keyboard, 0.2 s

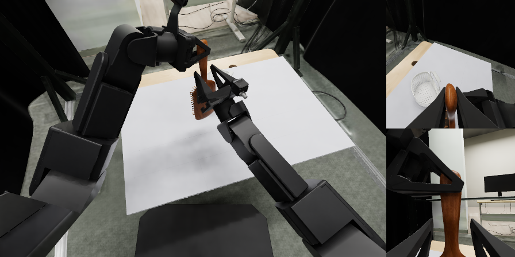R 24 320 344, -48 -39 79, 84 7 54, 50. L 20 267 363, 81 40 44, 55 -22 -81, 13. Base. Camera 572, -2 87 49, 100 2 0

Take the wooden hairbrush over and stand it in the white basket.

R> d4 r2 s12 i1 j1 L> x13
